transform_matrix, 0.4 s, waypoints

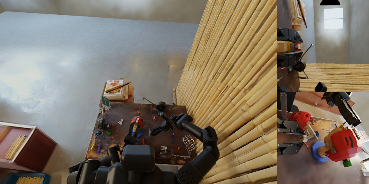R 417 -131 101, -25 74 -62, 85 -13 -50, 22. L 438 19 225, 97 -22 -1, -22 -98 -1, 29. Camera -99 -3 1261, 66 1 -75, 5 -100 2
right matrix: 0.455 0.854 -0.252 0.417 0.655 -0.129 0.745 -0.131 0.604 -0.504 -0.618 0.101; gripper: 0.022
left matrix: 0.012 -0.222 0.975 0.438 -0.009 -0.975 -0.222 0.019 1.000 -0.006 -0.014 0.225; gripper: 0.029

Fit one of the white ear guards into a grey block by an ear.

right matrix: 0.645 0.743 -0.179 0.424 0.430 -0.159 0.889 -0.099 0.631 -0.650 -0.422 0.099; gripper: 0.000
left matrix: 0.013 -0.223 0.975 0.438 -0.009 -0.975 -0.223 0.019 1.000 -0.006 -0.015 0.225; gripper: 0.030
